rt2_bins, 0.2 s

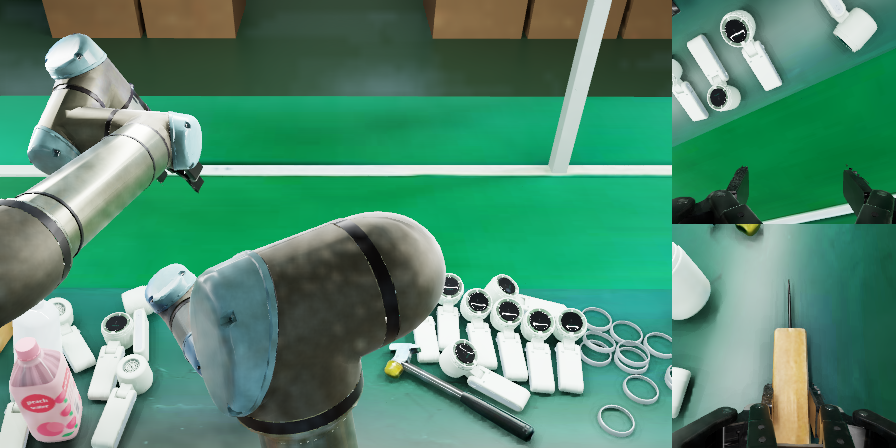R 363 25 21, 3 -44 -90, -100 -7 0, 30. L 623 194 297, 32 -30 -90, 47 87 -12, 78. Camera -336 -81 962, 78 0 -62, 0 -100 0

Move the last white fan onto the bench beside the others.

0 128 128 127 128 128 128 255 128 128 128 128 128 128 29
